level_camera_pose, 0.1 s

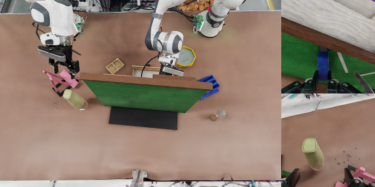R -402 771 375, -23 81 -55, -94 -5 32, 85. L 92 900 308, -26 42 -87, -92 -39 9, 17. Camera 1042, -1 94 34, 100 2 0
R399693344477581445406495532085 L523725327474542413408461509017

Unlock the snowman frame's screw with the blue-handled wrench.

L521723326470537412413451510000
